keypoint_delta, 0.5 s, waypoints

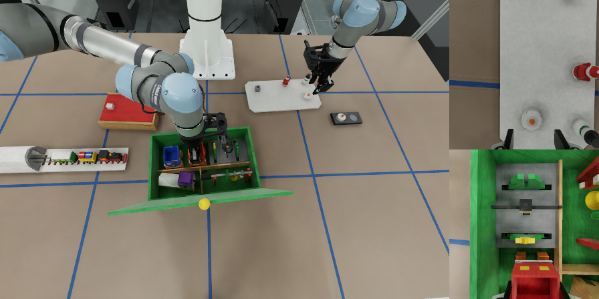R -67 624 276, 1 100 1, 12 1 -99, 57. L 405 627 584, 1 100 0, -11 0 99, 54. Camera 707, 4 91 42, 100 -5 0

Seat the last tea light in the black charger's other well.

R500509501504499461494499541 L500500500499500504500500496
